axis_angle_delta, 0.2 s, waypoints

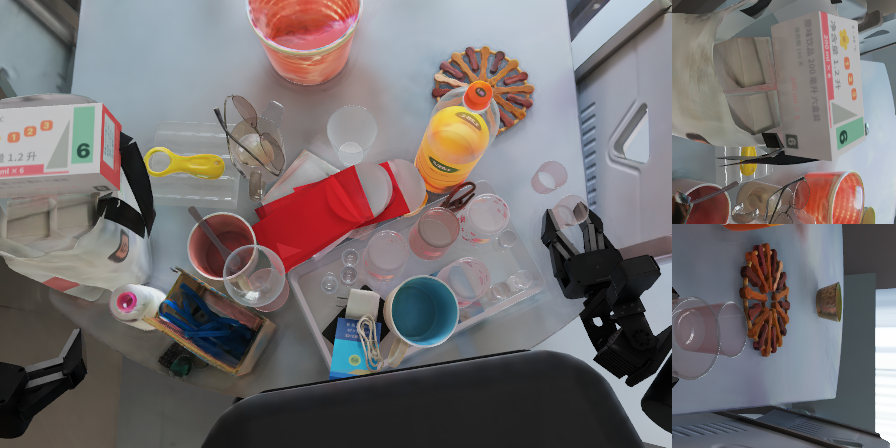R 326 -356 34, 96 7 -26, 7 -100 0, 42. L 250 337 258, 77 -20 -60, -25 -97 0, 107. Camera 159 20 898, 23 -3 -97, -14 -99 0

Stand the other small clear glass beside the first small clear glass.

right position: 0.0 0.0 -0.5; rotation: 0.43 -0.58 -0.69 0.2; gripper: 3.1
